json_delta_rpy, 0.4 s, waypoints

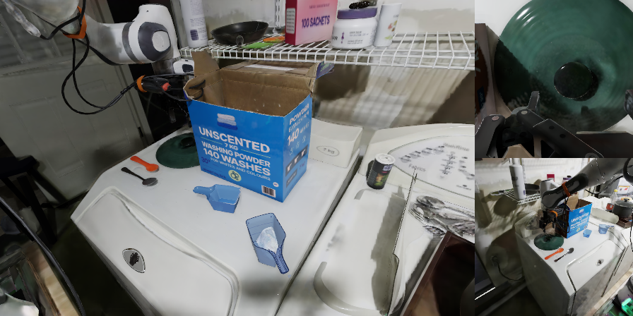R 619 115 96, -2 -3 -100, -8 100 -3, 81. Camera 198 -513 442, 60 56 -57, 63 -77 -9

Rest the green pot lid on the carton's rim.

{"arm": {"position": {"x": 5.1, "y": 2.1, "z": -75.6}, "rotation": {"roll": 0.2, "pitch": -1.3, "yaw": 0.1}, "grip": 0.97}}
